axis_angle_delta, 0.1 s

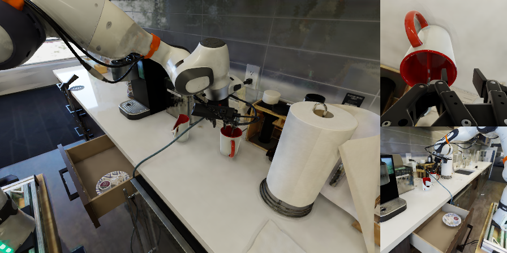R 736 -165 339, 29 9 -95, -45 89 -5, 40. Camera 244 -578 749, 53 65 -55, 77 -63 0

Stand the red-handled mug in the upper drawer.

position: 1.6 0.2 -2.5; rotation: -0.24 -0.93 -0.29 0.7; gripper: 4.0
